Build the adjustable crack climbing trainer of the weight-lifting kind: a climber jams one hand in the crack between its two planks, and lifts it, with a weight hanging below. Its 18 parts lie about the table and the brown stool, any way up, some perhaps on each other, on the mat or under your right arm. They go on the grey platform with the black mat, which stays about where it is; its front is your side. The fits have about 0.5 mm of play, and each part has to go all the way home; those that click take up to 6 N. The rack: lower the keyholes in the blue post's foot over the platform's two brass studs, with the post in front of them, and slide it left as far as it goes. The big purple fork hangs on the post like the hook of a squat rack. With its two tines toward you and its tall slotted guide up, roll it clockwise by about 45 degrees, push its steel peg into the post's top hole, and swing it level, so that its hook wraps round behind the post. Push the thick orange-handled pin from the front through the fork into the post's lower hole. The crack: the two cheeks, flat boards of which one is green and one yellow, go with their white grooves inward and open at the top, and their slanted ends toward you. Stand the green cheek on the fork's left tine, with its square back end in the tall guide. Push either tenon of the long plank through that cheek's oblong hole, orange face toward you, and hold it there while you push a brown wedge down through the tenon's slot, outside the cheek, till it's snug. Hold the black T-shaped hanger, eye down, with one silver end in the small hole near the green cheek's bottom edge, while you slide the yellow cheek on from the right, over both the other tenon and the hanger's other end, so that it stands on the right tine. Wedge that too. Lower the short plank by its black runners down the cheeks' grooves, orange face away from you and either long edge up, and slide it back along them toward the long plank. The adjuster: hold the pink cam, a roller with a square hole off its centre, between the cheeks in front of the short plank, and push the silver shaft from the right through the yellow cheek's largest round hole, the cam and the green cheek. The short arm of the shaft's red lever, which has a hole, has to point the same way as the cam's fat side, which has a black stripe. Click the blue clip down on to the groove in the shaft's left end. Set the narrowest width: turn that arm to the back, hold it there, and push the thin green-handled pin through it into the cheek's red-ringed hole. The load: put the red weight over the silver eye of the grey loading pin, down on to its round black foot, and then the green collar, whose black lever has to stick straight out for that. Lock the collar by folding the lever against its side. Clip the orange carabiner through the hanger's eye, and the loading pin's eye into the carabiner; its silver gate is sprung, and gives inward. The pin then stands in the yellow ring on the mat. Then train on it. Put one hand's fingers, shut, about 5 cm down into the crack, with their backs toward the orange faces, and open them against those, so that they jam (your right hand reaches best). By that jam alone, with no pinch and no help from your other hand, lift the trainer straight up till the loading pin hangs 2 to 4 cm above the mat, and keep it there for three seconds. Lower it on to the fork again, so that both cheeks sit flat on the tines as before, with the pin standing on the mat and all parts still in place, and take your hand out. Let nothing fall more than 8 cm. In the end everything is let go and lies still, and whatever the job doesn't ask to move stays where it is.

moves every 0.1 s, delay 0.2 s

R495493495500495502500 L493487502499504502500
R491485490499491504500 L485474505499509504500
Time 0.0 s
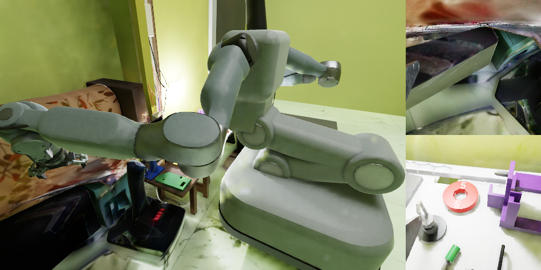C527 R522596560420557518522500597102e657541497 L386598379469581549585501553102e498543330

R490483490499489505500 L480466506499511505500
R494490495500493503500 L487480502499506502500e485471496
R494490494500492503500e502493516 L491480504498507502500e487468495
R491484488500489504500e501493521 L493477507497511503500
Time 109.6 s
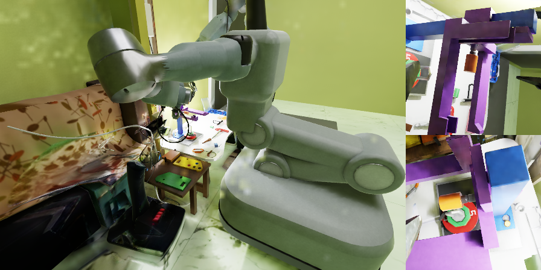C527 R472582520474587457421507561101e555454563 L468578492491546588514413547101e466510341

R498506500504494504500
R499505499503494503500e499503502
R502504498501496501500
hold
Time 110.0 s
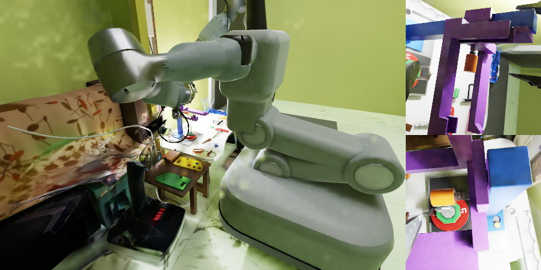C527 R471584521474588460415499553101e554454563 L468578492491546588514413547101e466510341

hold
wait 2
R498507496
R496513493
R497511494
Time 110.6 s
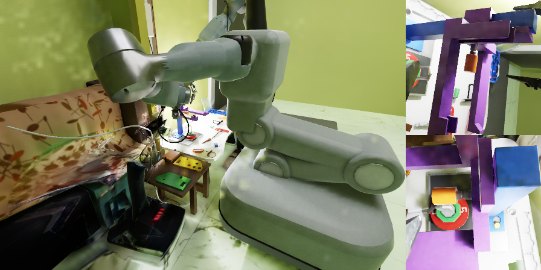C527 R471585520474588460414498552101e553455563 L468578492491546588514413547101e466510341

R498509495
R497509495
R498509494
R497507495
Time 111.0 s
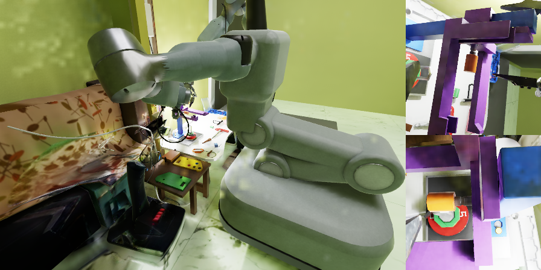C527 R470590518474588460414498552101e549457564 L468578492491546588514413547101e466510341

R498504497
R498504497
R498505497
R498505497
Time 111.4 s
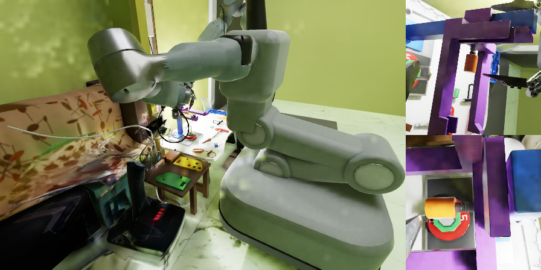C527 R469592517474588460414499552101e547459564 L468578492491546588514413547101e466510341

R498505497
R498503498
R499501499500501500461
R499500500500501500461
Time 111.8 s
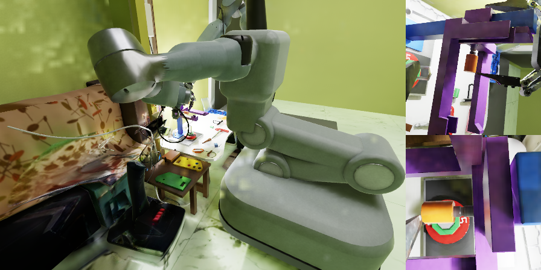C527 R469594516474588460414499552101e545460564 L468578492491546588514413547101e466510341

R498500501501500501470
R497500502501500501486
R499500500500500500493
R499500500500500500493
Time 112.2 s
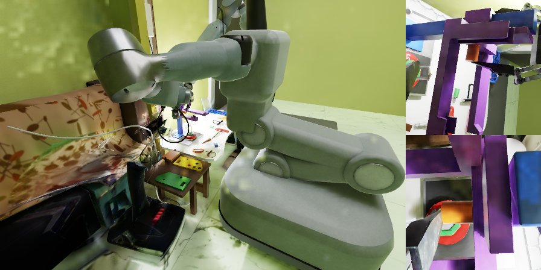C527 R469594516474588460415498552070e545460564 L468578492491546588514413547101e466510341

R499500500500500500493
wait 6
R500500500500500500517
R500500500500500500517
R500500500500500500513
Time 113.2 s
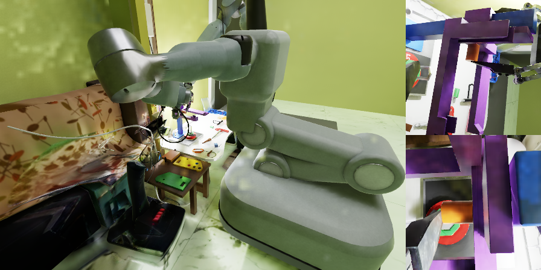C527 R469594516474588460415499552071e545460564 L468578492491546588514413547101e466510341

hold
hold
hold
hold
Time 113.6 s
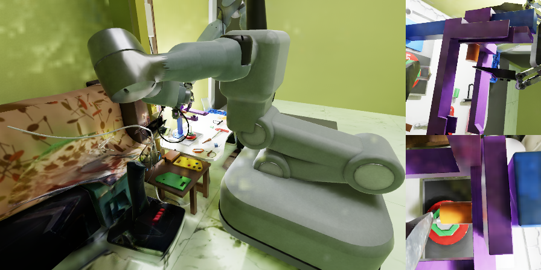C527 R468594516474588460415498552086e545459564 L468578492491546588514413547101e466510341

R503490504
R506480508
R507475513
R508476513
R505485508
R502495503
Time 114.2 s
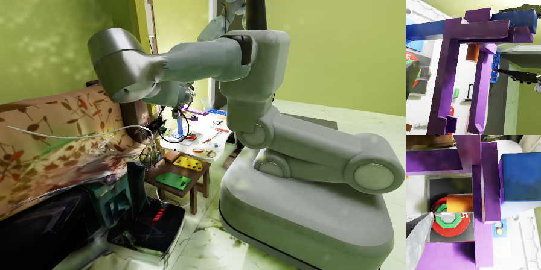C527 R470587519474588459414499552086e551456563 L468578492491546588514413547101e466510341

R503501501
R502501501
R502501501
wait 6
L498506486497499503489
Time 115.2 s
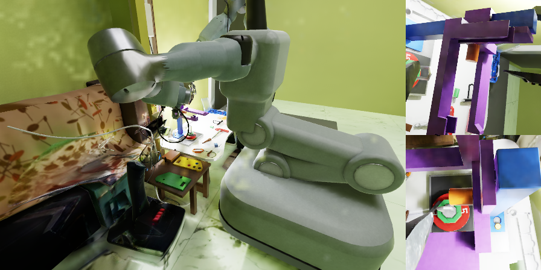C527 R471584520474588460415498552086e554455563 L468578492491546588514413547101e467510341

L496512472494499505489
L497515466493499504492
L498509479496499502500
L498509479496499502500
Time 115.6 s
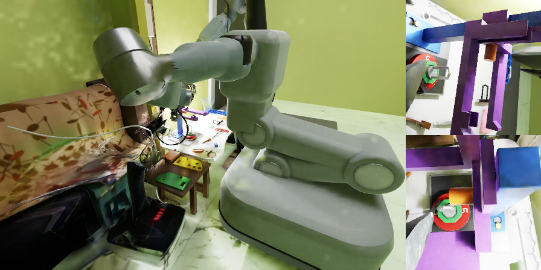C527 R471585520474588460415499552086e554455563 L467581485488550586518416552092e472510336

L497513472494499504500
L495516466493498505500
L499510478496499503500
L499512480496499502500
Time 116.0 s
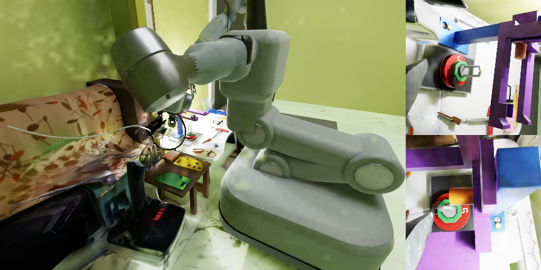C527 R471584520474588460415499552086e554455563 L465586474483556581522422558091e483510329

L498517474494499504500
L497521468492498505500
L500514479495499502500
L500515481495499502500e519504494
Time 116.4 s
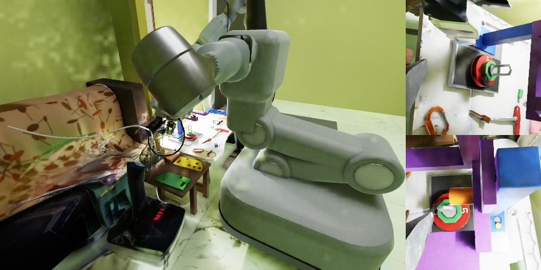C527 R471584520474588460415499552086e554455563 L463592464479561577526428564091e493510325

L497520475493499505500e521504494
L496523471492498506500
L499516481494499503500
L501516479494499503500
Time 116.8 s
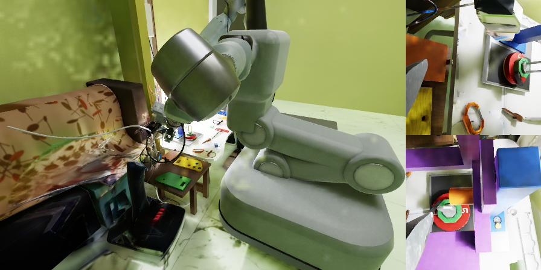C527 R471584520474588460415499552086e554455563 L462599455474566571529436571091e501510322

L501519473492499505500
L502524467491498505500
L502515479494499503500e519504496
L505515478493499504500e523505496
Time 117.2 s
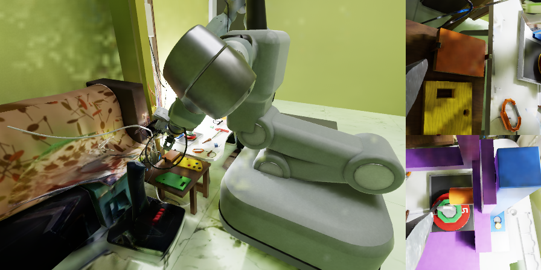C527 R471584520474588460415499552086e554455563 L462606445468570564533445577091e507509321

L505514474492499507500
L511518470491498506500
L509512480494499503500
L512510480494500503500e526500498
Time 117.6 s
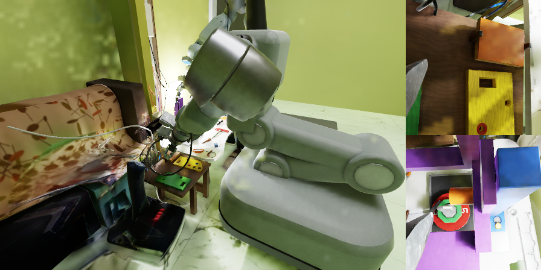C527 R471584520474588460415499552086e554455563 L463612435461574555536458583091e515509319

L514510473491500507500e535500498
L518513469490498507500
L513507484495499503500
L516506483495500503500e528495501
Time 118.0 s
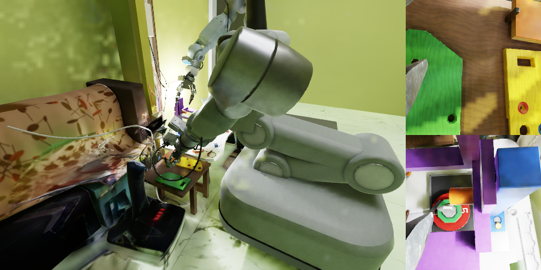C527 R471584520474588460415499552086e554455563 L467617425454576546539471587091e524508319

L516504478494500507500e538493502
L520506477494499505500
L517505480495499504500
L511504487497499502500e525496504
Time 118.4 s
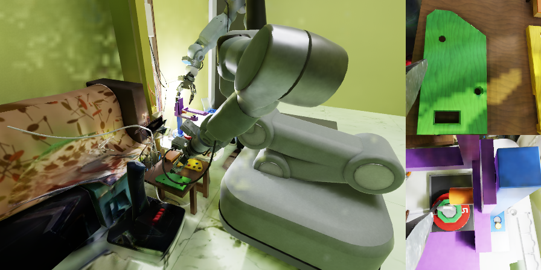C527 R471584520474588460415499552086e554455563 L472619417447575540542482589091e534505319

L507508491497499503500e524507504
L502510494497500505500
L503511495497500504500
L502509495498500504500
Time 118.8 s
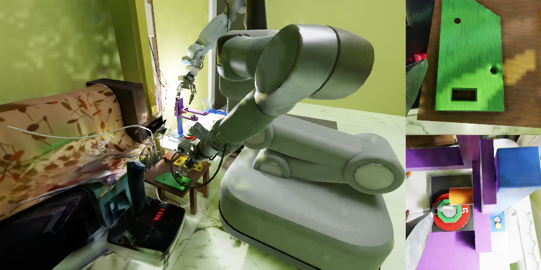C527 R471584520474588460415499552086e554455563 L476621412443574536542489590091e542505321

L502507496498500503500e512510503
L502508495498499503500e513510503
L502507497498499503500
L502508496498500503500
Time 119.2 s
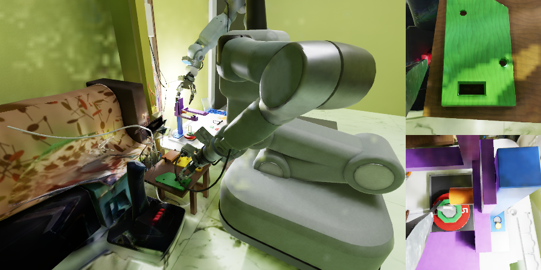C527 R471584520474588460415499552086e554455563 L477624410439572533543495590091e544509321

L501505497
L501503498
hold
hold
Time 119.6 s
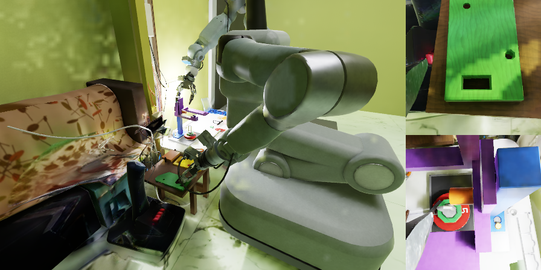C527 R471584520474588460415499552086e554455563 L478626409437571532544498590091e546512322

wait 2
L492507503
L487514506
L486514506
L489512505
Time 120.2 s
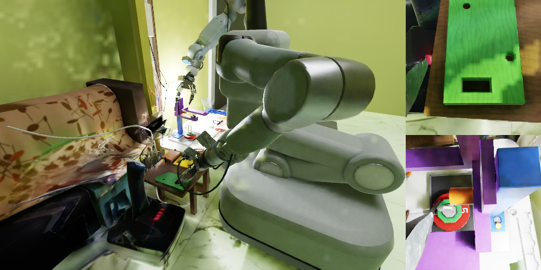C527 R471584520474588460415499552086e554455563 L476628410437571532543498590091e546514322

L494507503
L496506502
L496507503
L495506503
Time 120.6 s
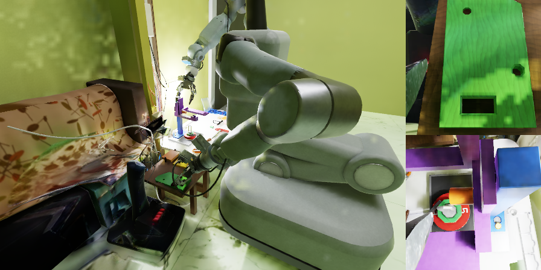C527 R471584520474588460415499552086e554455563 L472632412437570532543498590091e545521322

L496505502
L497505502
L498504502
L498504502
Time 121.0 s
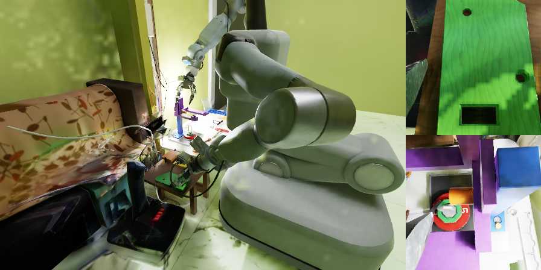C527 R471584520474588460415499552086e554455563 L470634413436570532543498590091e545525323

L498504502
L498504502
L499502501500500500460
L501501500500500500460
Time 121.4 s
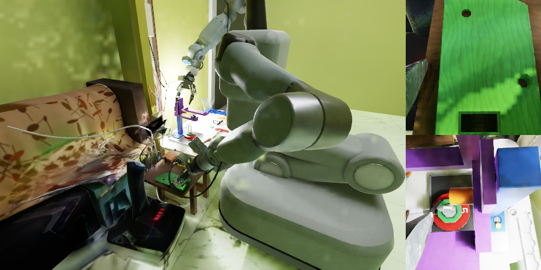C527 R471584520474588460415499552086e554455563 L469635413436570532543498590091e544527323

L501501500500500500460
L501501500500500500460
L501501500500500499460
L501501500500500499460
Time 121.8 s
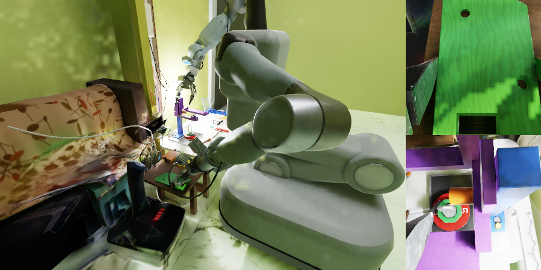C527 R471584520474588460415499552086e554455563 L469636413436570532543498590074e544527323

hold
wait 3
L501496500
L501492500
L500482501
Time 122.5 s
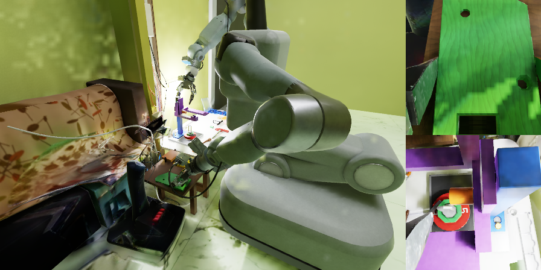C527 R471584520474588460415499552086e554455563 L469636413437571532543498590074e544527323

L499474501
L502473507501507506490
L505477512502513511490
L509483512503515512490
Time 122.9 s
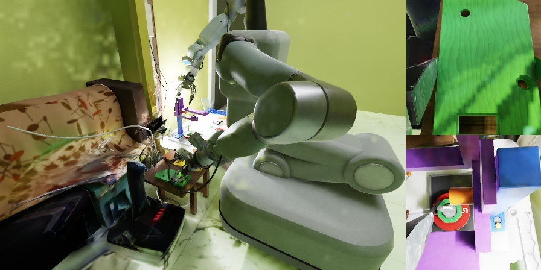C527 R471584520474588460415499552086e554455563 L469629414436570533545499589074e543521322

L509485510503515512490
L509486509502515512490
L509487509502515512490e499491499
L508488510502515511490e499494500
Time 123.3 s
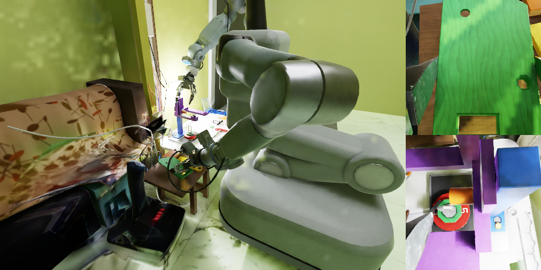C527 R471584520474588460415499552086e554455563 L472620420434556550563505578074e540514320

L507488509502515512490
R496491497502492503500 L507488511502515512490
R493482493503485505500 L508490510502515512490
R490478491503482506500 L508489511503515512490
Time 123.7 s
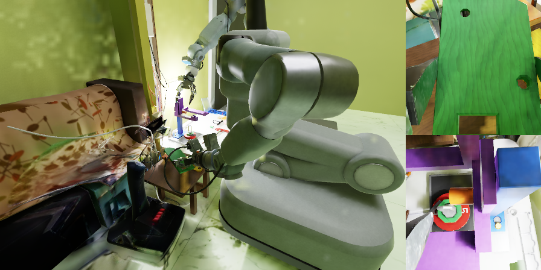C527 R472584520474588460413498550086e554454563 L475615425438543566577515562074e539512320

R491481491503482506500 L506490511503515513490
R493484490503482507500 L506490511503515513490
R495485489504482507500 L506491511503515512490
R498487488504482506500 L507491512502515512490
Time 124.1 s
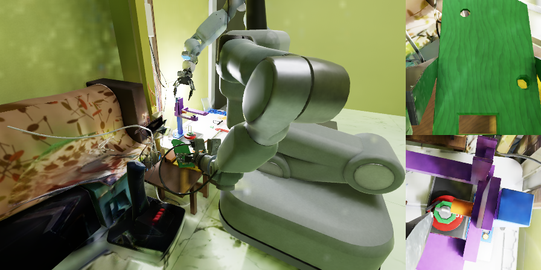C527 R469577516478588457404489526086e553452561 L479610430448530580585527545074e536514320

R499488486503482506500e499500500 L506491512502515513490
R501491485503482506500e500502502 L506490512503516513490
R502492484502482506500 L506491511503516513490
R505494483503481506460 L506492511503515513490
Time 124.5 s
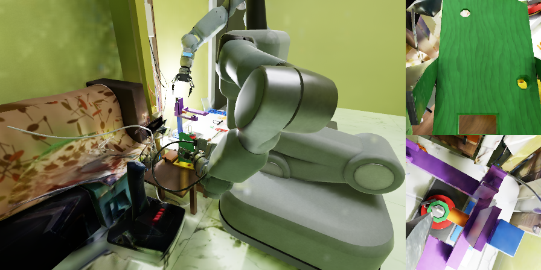C527 R469572512482588457402480500086e553450559 L482607435463519591587541527074e533517320

R507496482503481506460 L506492511503515512490e465506500
R508497480503482506460 L507492512503515512490e441498500
R508498481503482506468 L509492513503516512490
R509498480503481505479 L510494512503516512490
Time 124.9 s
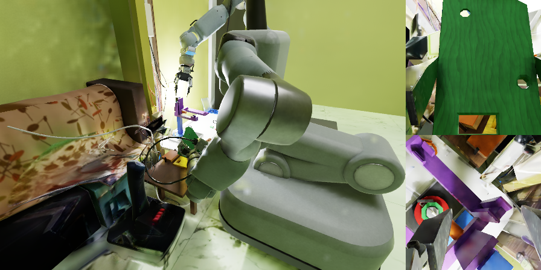C527 R471570505486589456408472473051e552450558 L485603439481510598582557510074e524521320

R509499480503481505490 L508493512503516512490e455500508
R510500479503482506500e497502501 L508494512503516512490e458500510
R511500479503482506500e498504503 L508495512503515512490
R513500478502481505500 L507496512503515512490
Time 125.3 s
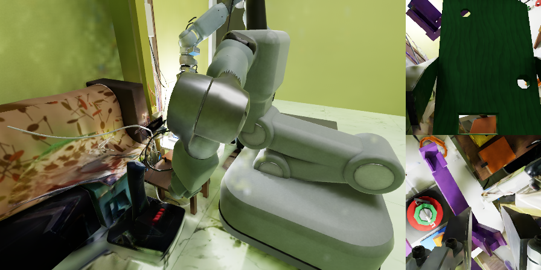C527 R475570499490590458421467448025e550449557 L489600444503505600571570494074e504521322

R512501478502481505500 L507495512503515512490e470503511
R513503478503481505500 L507495512503516512490
R515504477503482506500 L508496512503516512490
R517505476502482506500e494508505 L507497512503516513490
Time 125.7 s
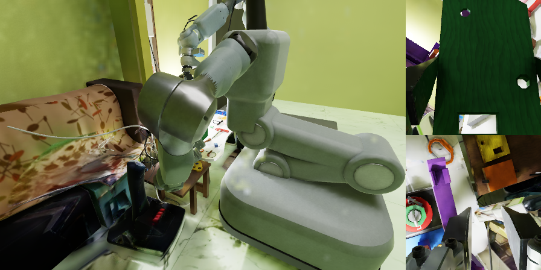C527 R479570491493591459441464428025e549450557 L493599449524504597555582483074e492523326

R519506476502481505500e492510506 L507498512503515513490
R519508475502481505500 L507499512504515512490
R520509474503481505500 L508500512504516512490
R523512473503481505500 L504499508502510507490
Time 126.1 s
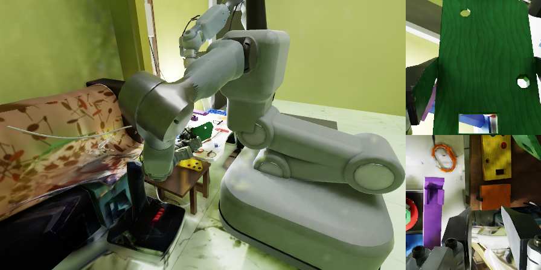C527 R485573483495592462465463414025e546452558 L496599454544507589534591476074e483524331

R524513473503481505500 L499498503501503502490
R525514474503482504500 L501500499
R523513476502485504500e481508496 L501500500
R519511481501488503500e484509498 L501499501
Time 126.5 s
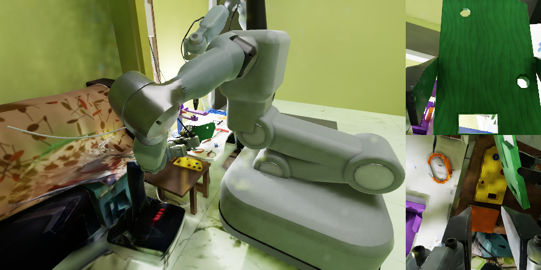C527 R493577473497594466492466406025e541453555 L497599456553509584524594475074e477525335

R517510485501491501500 L502499501
R513508487501493501500 L502499500
R511507489501494502500 Le495496502
R509506491501495501500 L502499500e495496503
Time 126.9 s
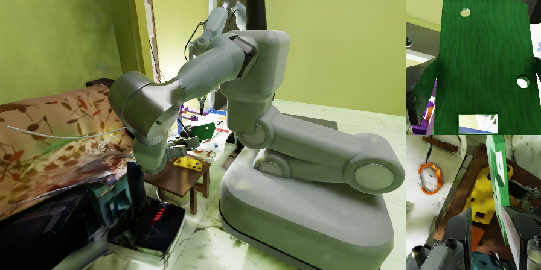C527 R499582467498595468508468406025e535455553 L497599456553509584524594475074e476525335

R508505493500495500500e492509502 L500498501
R506503494500496501500e494510505 L500498501
R506503495
R505503495500497501500 L502499500
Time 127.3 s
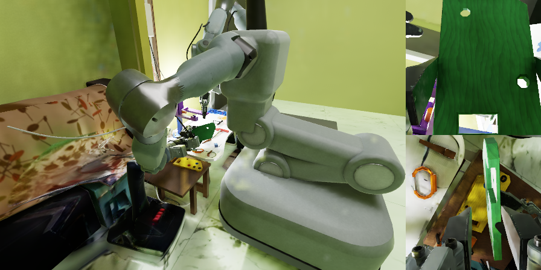C527 R502584464498595469515470406025e531456552 L497599456553509584523594475074e475524336

R505503495501497501500 L502499500
R505503494500497500500
R504502497e496508503
R502501498e498507505
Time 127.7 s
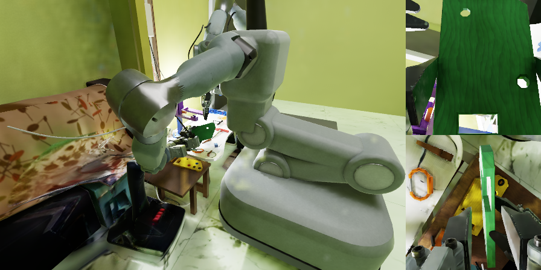C527 R504585462498595469519470406025e530458552 L497599456553509584523594475074e475524336

hold
hold
hold
hold
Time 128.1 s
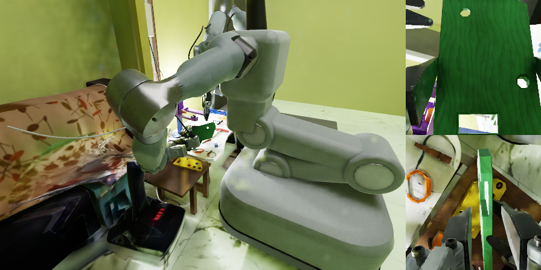C527 R505585462499595469520470407025e528459553 L497599456553509584524594475074e475524336

R500506498501500501500
R500512496
R502520493
R502524493e476526499
R502522494e479529503
R501517493
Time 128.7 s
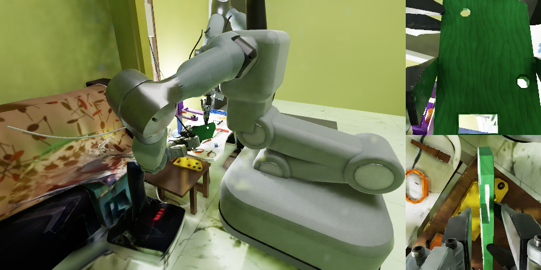C527 R504591460497595470520471406025e524462551 L498599456553509584524594475074e475524336

R500509495
R500508498e493518505
R500509498e493522507
R500508496
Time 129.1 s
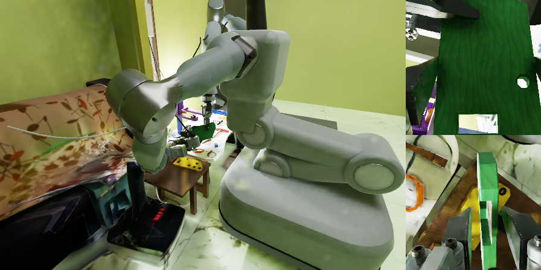C527 R505597458498595470520471406025e518470551 L498599456553509584524594475074e475524336

R499506497
R499506498e495517504
R500505499e497518507
R500504497
